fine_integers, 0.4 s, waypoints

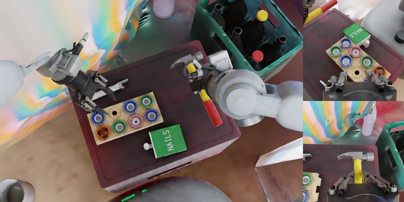R 417 -255 432, 50 2 -87, 6 -100 1, 18. L 416 -15 430, -38 -37 -85, -71 71 1, 43. Camera 136 -25 1389, 25 -10 -96, -36 -93 0
41748,-25520,43205,-30254,-904,-8079,1802,41617,-1464,42969,10009,-24078,2742,4280

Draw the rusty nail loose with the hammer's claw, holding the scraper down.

41539,-25568,42995,-30262,-879,-8061,0,41830,-1531,42999,9915,-24143,2719,4197
